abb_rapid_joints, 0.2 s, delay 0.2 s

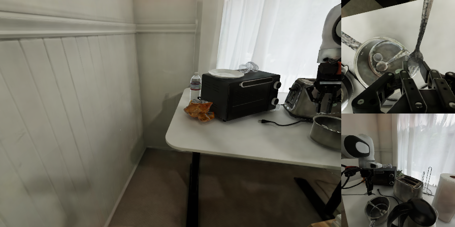R joints 14 -9 -13 -153 -9 136 41, 367 2 147, -16 -6 -99, 52 84 -13, 27. Camera -93 667 416, 88 -15 -45, -17 -98 -1
MoveAbsJ [14.0,-9.1,-13.1,-153.5,-8.8,136.5,41.2], vmax, fine, tool0;
g_MoveTo 27.5;

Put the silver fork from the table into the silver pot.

MoveAbsJ [12.3,-8.3,-27.4,-151.4,-3.5,132.7,-5.7], vmax, fine, tool0;
g_MoveTo 15.4;
